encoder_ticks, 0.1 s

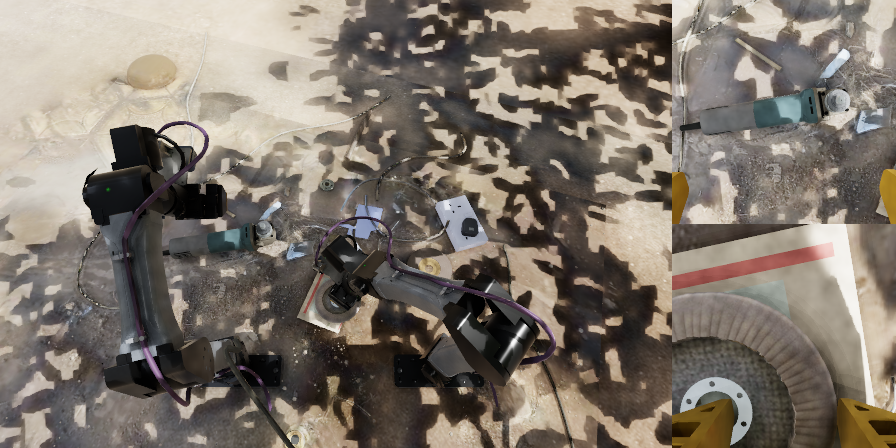R joints 47 83 42 -32 -1 -9, 190 -20 33, 19 23 -96, 83 -56 3, 46. L joints 14 77 99 -84 5 11, 275 281 306, 47 1 -88, 2 -100 -1, 93. Camera -104 -17 926, 47 2 -88, 0 -100 -2
2588,2997,2529,1688,2038,1949,46,2203,2926,3170,1096,2110,2174,93

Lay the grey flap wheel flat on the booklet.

2592,3015,2530,1728,2042,1969,59,2203,2926,3170,1096,2110,2174,93
